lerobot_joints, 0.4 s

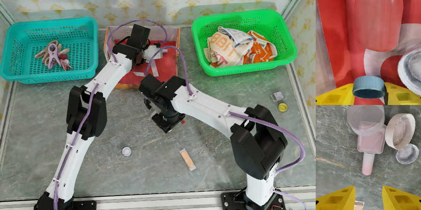R joints 43 114 87 -64 1 5, 267 -51 68, -1 -2 -100, 63 -77 1, 29. L joints -23 157 139 -34 -15 69, 610 51 28, 65 -4 -76, -76 0 -65, 30. Camera 1 -2 858, 39 -1 -92, -6 -100 -1
{"right_j1.pos": 43.3, "right_j2.pos": 114.0, "right_j3.pos": 87.2, "right_j4.pos": -64.3, "right_j5.pos": 0.9, "right_j6.pos": 4.5, "right_grip.pos": 31, "left_j1.pos": -22.6, "left_j2.pos": 156.6, "left_j3.pos": 139.3, "left_j4.pos": -34.2, "left_j5.pos": -14.5, "left_j6.pos": 69.4, "left_grip.pos": 32}

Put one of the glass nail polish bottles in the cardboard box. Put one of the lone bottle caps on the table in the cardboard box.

{"right_j1.pos": 43.0, "right_j2.pos": 113.9, "right_j3.pos": 87.6, "right_j4.pos": -64.1, "right_j5.pos": 0.5, "right_j6.pos": 4.2, "right_grip.pos": 31, "left_j1.pos": -22.8, "left_j2.pos": 157.0, "left_j3.pos": 139.5, "left_j4.pos": -34.1, "left_j5.pos": -14.7, "left_j6.pos": 69.1, "left_grip.pos": 47}
